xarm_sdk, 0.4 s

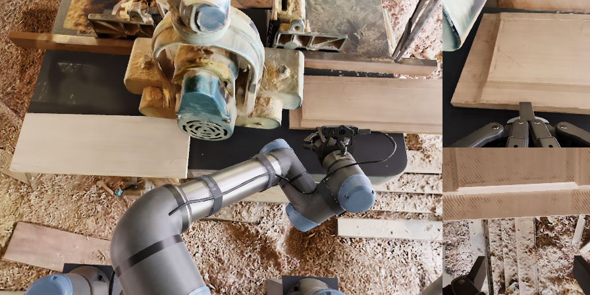R 598 -830 46, 0 11 -99, 100 -4 -1, 88. L 485 -342 19, 77 5 -64, 7 -100 0, 0. Camera 103 -94 878, 35 4 -94, 5 -100 -3
right.set_servo_cartesian([597.9, -829.9, 45.8, -179.6, -6.2, 87.8])
right.set_gripper_position(850)
left.set_servo_cartesian([484.6, -342.1, 19.0, -179.8, -50.3, 3.7])
left.set_gripper_position(0)

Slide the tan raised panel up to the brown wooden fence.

right.set_servo_cartesian([597.9, -829.8, 46.1, -179.6, -6.2, 87.8])
left.set_servo_cartesian([493.1, -341.6, 18.1, -179.7, -50.1, 3.7])
